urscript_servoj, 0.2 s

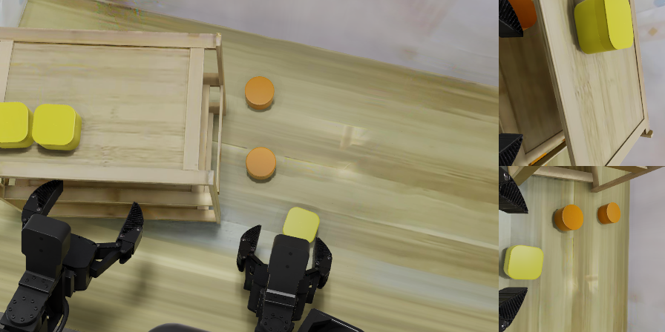R joints 4 -30 65 -114 -50 9 -72, 258 -46 101, 67 -4 -75, -6 -100 0, 87. L joints 57 12 5 -144 7 26 -1, 274 234 211, 81 -11 -57, -15 -99 -2, 105. Camera 158 -1 1207, 18 3 -98, 15 -99 0
servoj([0.0639, -0.5286, 1.1374, -1.9926, -0.8643, 0.1487, -1.2601]) # right
rq_move(44) # right
servoj([0.9947, 0.2106, 0.0822, -2.5068, 0.1286, 0.4600, -0.0216]) # left
rq_move(0) # left

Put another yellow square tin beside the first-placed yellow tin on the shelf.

servoj([0.0779, -0.4998, 1.1178, -1.9240, -0.8655, 0.0949, -1.2428]) # right
rq_move(42) # right
